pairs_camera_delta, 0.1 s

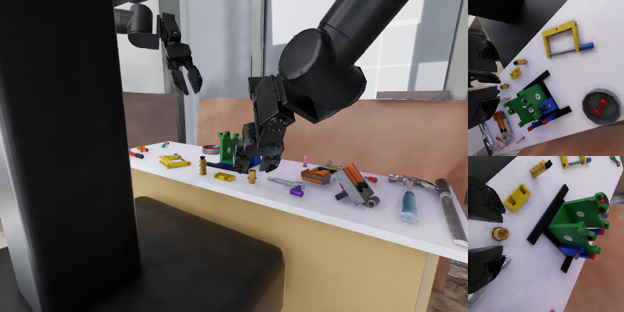R 50 33 629, -7 49 87, 100 -2 9, 35. L -144 -218 805, 35 92 -16, 89 -27 37, 20. Camera 231, 0 -97 -25

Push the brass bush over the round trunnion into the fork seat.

R: position x=+0 y=+6 z=+4 rotation rx=-0.3 ry=-0.1 rz=-0.2 grip=+1 | L: position x=+0 y=+0 z=+0 rotation rx=+0.0 ry=+0.1 rz=+0.0 grip=+1
